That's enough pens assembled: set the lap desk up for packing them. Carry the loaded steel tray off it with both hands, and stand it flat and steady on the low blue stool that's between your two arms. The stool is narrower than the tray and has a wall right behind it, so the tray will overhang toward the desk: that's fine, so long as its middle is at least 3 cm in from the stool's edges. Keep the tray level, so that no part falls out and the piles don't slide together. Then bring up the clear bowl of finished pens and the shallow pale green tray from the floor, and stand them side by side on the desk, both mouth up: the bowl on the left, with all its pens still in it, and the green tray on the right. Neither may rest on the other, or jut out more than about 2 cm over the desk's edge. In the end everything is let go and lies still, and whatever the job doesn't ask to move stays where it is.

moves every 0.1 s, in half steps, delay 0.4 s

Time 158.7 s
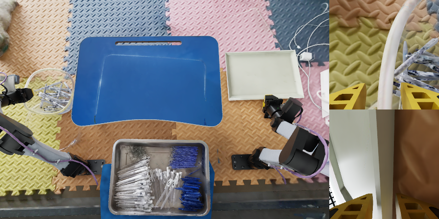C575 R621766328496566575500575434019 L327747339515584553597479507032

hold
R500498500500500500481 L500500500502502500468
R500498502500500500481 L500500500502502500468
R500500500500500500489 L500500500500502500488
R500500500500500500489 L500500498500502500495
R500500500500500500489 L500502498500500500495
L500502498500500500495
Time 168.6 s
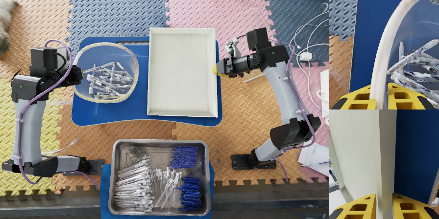C575 R547704342423564504564577503012 L415685335513585552598480508005

R505526482484500497490 L491502519504494504495
R503520486486500497490 L495504514
R502512492490500499490 L499506510
R502506496494500498490 L500506506
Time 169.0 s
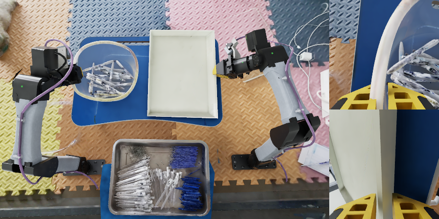C575 R547706341423564501564577501012 L414685337510584554598481510005

R502504498 L500506504
R502504498 L500506502
R502504498 L500506500
L500504500
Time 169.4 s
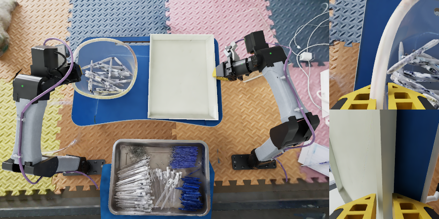C575 R547708339424565498565576498012 L413685338508582556598482512005

L500504500
L498504500
L498504498
hold
